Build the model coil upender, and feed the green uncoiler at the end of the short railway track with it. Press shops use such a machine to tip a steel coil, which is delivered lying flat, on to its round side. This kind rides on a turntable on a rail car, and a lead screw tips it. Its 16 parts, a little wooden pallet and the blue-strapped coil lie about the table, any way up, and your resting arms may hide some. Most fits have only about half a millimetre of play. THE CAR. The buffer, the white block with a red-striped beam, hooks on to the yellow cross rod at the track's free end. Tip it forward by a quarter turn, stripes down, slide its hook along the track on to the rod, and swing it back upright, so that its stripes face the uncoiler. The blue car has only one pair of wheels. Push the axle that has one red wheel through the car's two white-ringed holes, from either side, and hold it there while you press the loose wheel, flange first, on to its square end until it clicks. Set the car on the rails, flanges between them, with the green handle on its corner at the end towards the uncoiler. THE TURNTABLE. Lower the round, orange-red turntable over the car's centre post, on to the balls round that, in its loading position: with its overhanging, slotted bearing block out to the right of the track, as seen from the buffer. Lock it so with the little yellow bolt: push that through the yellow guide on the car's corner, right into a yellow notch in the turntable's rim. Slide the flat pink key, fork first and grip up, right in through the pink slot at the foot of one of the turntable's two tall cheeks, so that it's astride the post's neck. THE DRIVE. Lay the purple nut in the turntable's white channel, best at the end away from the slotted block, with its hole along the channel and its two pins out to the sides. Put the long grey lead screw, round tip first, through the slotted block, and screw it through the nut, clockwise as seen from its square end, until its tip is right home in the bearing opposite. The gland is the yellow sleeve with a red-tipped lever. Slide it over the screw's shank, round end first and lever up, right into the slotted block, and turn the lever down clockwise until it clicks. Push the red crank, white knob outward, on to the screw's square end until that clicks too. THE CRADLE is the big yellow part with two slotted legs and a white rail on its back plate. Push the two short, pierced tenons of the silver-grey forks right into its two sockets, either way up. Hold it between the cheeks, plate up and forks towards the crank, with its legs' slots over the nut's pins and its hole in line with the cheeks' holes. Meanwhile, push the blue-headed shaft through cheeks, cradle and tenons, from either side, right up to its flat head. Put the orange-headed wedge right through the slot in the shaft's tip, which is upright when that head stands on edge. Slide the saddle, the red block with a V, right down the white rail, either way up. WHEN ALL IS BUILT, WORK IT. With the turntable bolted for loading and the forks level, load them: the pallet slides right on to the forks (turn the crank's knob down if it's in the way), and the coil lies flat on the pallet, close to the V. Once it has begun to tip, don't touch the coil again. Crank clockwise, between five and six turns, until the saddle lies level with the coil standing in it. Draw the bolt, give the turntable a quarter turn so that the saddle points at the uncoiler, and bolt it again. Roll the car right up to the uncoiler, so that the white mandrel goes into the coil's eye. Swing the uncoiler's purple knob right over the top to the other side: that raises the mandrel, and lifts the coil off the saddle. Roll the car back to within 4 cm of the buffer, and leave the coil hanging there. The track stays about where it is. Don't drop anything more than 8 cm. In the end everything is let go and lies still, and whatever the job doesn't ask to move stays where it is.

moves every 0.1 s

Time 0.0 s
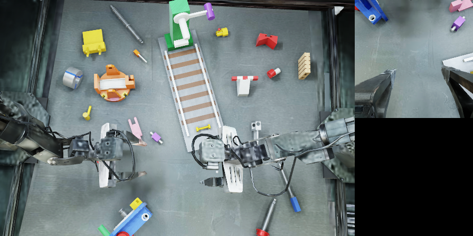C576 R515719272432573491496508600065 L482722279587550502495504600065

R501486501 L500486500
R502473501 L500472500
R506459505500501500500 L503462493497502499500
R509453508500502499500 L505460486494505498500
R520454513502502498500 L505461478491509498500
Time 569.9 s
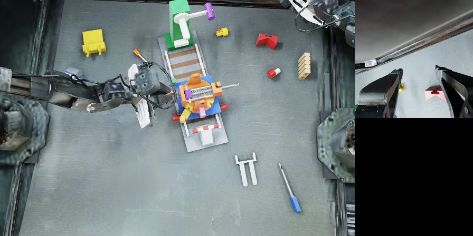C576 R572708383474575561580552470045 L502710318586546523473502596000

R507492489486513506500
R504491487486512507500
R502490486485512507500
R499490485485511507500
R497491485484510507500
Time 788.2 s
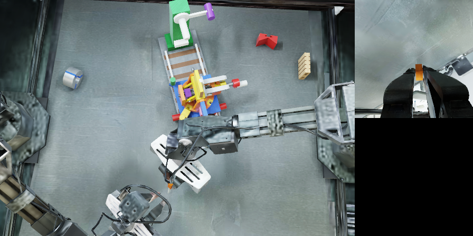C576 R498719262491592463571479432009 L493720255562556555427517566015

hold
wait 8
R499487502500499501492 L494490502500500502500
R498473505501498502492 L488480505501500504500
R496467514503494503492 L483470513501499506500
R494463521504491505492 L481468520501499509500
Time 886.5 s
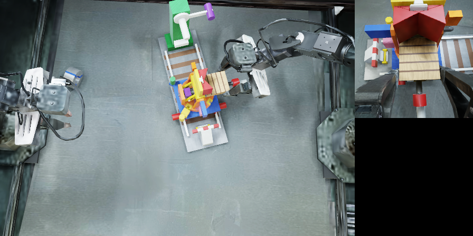C576 R528710325428567484478499598054 L443685294549587498502501600016

R504499500500500500512
R504500500500500500511
R504500501
R504500501
R504500501
R504499502
R504500502
R504500502
R504500501
R504499502
R504500501
R503499501
R504499501
R504500501
R503500501
R504500501
R504500502
R504500501
R504500501
R504500501
R504500501
R504500501
R503499501
R504500501
R504499501
R504500501
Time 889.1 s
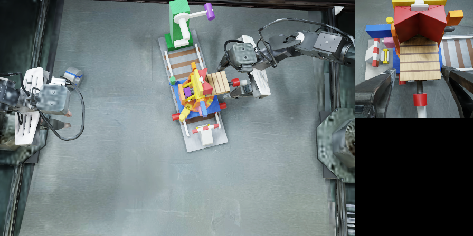C576 R528710325428567484477500597065 L443685294549587498502501600016

R512488504 L497510510502502506540
R520477506 L494519520504504513540
R524469510 L489526528503504518536
R523466511502502499500 L486528529501505520516
R520473516504505497500 L483528527496507519506
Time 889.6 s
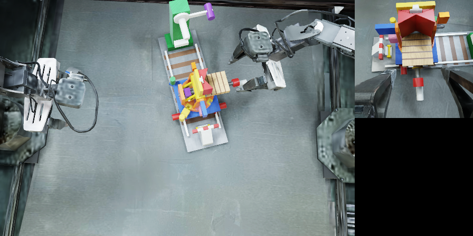C576 R535700327428568484479500598065 L440693304531595500511497599063

R518480521506508495500 L481527525493507519500
R518494530508511493500 L479525522488507517500
R519504535509514492500 L478524518485507514500
R520509540510516492500 L480519515483507509500
R521511541511515492500 L481516511482506506500
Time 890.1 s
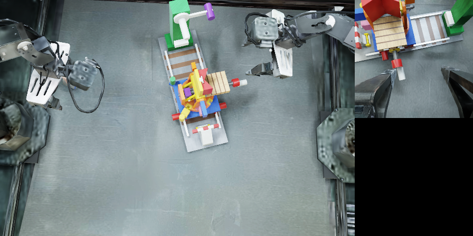C576 R543700339436577504496492600065 L433703314509598482523516596064

R517509532509511494500 L487510506486504503500
R517508532509511495500 L488508504486503500500
R520511535509514495500 L488508504484504497500
R518511530508512495500 L490506503486502497500
R520509531509511496477 L491505503486502495500
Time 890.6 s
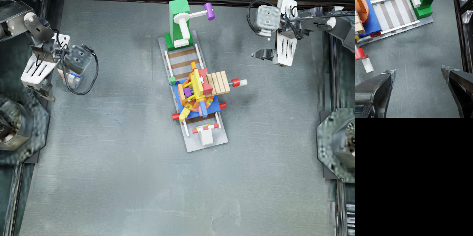C576 R549703353444579524512479597060 L428706319508592463529534590064

R522507534511512496477 L492503502485503492500
R520506530509511496487 L493503502487501493500
R520503532511511497500 L494501502487500491500
R520501535513511498500 L495500502487501488500
R517501529511509499500 L495499502489500489500
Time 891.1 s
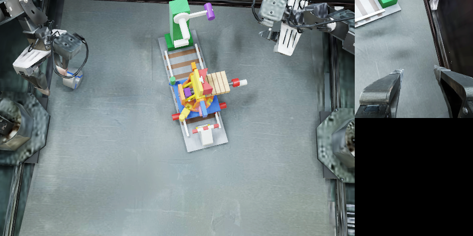C576 R556703366452575545527463589042 L425708322518583446536545582064

R517497531513509500500 L496499502490499488500
R518493535515510501500 L497498503490500485500
R515495527512507501500 L497498501492499488500
R513491527514505503500 L497497503493498486500
R512487529516505505500 L498497505493498482500
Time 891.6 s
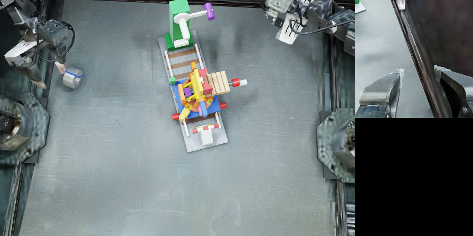C576 R561700378456563564537448577042 L424707326533572438545546577064

R508482530518503508500 L497500509493496479500
R504480526518500509500 L497503510494495478500
R499482517516497509500 L497509510496494478500
R497489507511493507500 L499506505498496486500
R492489501510489507500 L499508506498495486500
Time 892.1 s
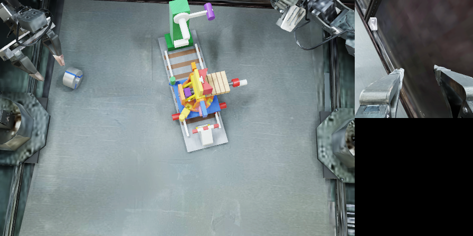C576 R560692387448541575546439565042 L422711332554557438551537578064

R487491494508485508500 L499513507500494483500
R483493487506483510500 L496517510501491480500
R482498479503481509500 L495519511502489480500
R482501472500480509500 L495518510503488481500
R485506467495480508500 L495517508504487482500
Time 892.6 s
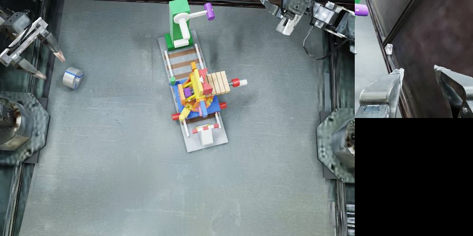C576 R552689381426527561537441572042 L419720338575541448549519585064

R487509465493480506500 L495517507505487482500
R491512461491480504500 L497516506506487484500
R493514459489480503500 L499514504506487486500
R497516458487481502500 L506511500505489489500
R500517458486482501500 L512510497504491491500
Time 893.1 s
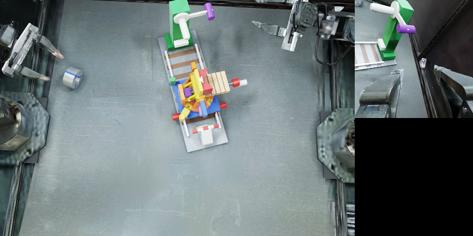C576 R547692365410528533518455587042 L418728341589529466535502593064

R503518457485483500500 L511504495502495495500
R505517457485483499500 L507499495500497497500
R508517457484484498500 L505496496
R510517457483484497500 L504495495
R508513470488490497500 L503495495
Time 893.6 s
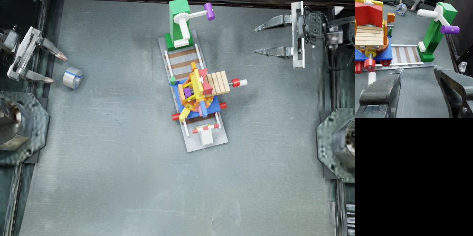C576 R548698348406533504495475597042 L419730341591527469532500595064

R510511473490492497500 L503495496
R510510473489492497500 L503495495
R511510473489492497500 L503495496
R508507481492494498500 L503495495
R508506485493496498500 L503495495
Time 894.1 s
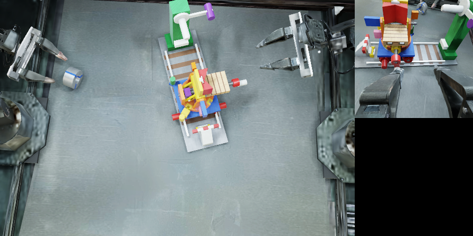C576 R550700339407536490484487598042 L420730341591527469532500595064

R508506485493496498500 L503494496
R508505486493496498500 L503494496
R508505487493497498500 L503495496
R507505488494497498500 L503494496
R507505489494498498500 L503495496
